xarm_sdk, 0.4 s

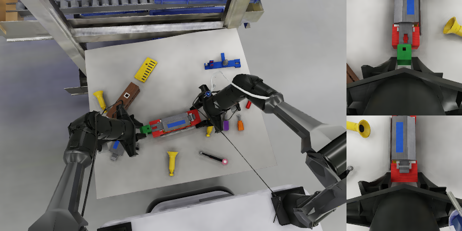R 343 -39 21, -6 54 -84, 100 10 -1, 50. L 325 156 45, 6 -45 -89, -99 -11 -1, 24. Camera 161 84 750, 27 -6 -96, -19 -98 1
right.set_servo_cartesian([342.5, -38.5, 21.4, -179.4, -32.7, 95.3])
right.set_gripper_position(501)
left.set_servo_cartesian([325.0, 155.5, 45.1, -179.4, -27.1, -83.9])
left.set_gripper_position(239)

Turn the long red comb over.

right.set_servo_cartesian([341.5, -37.9, 21.4, -179.3, -32.6, 95.5])
right.set_gripper_position(77)
left.set_servo_cartesian([321.5, 151.5, 44.2, -180.2, -27.3, -84.0])
left.set_gripper_position(0)
